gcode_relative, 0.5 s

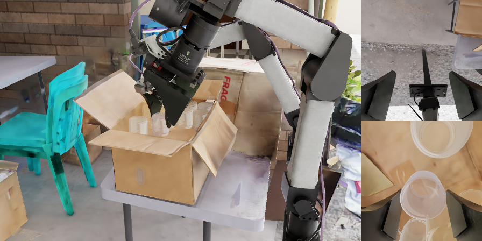R 458 -143 182, 26 50 -83, 87 -50 -3, 67. L 280 272 399, 48 -1 -88, 1 -100 2, 87. Camera 72 996 693, 25 -89 -39, -96 -27 -1

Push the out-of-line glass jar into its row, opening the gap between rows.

T1 G91 G1 X-1.7 Y-1.6 Z41.2 A0.1 B-5.3 C-0.7 S66.9
